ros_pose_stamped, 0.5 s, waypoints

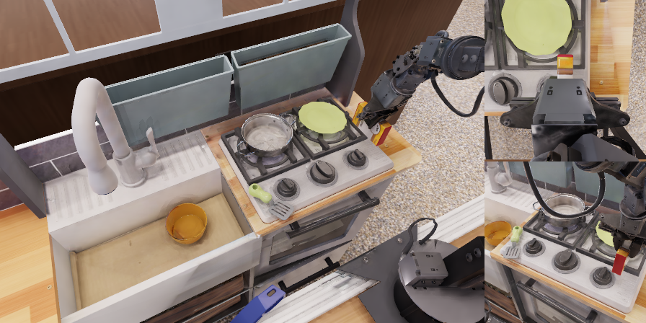R 263 -122 84, 25 0 -97, -4 -100 -1, 16. Camera 2 283 491, 54 -28 -79, -46 -89 0
pose: {position: {x: 0.2629, y: -0.1224, z: 0.0838}, orientation: {x: -0.992, y: 0.022, z: -0.126, w: 0.004}}
gripper: {position: 0.0158}

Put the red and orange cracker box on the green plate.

pose: {position: {x: 0.3234, y: -0.0967, z: 0.0869}, orientation: {x: -0.987, y: 0.097, z: -0.125, w: -0.009}}
gripper: {position: 0.0006}
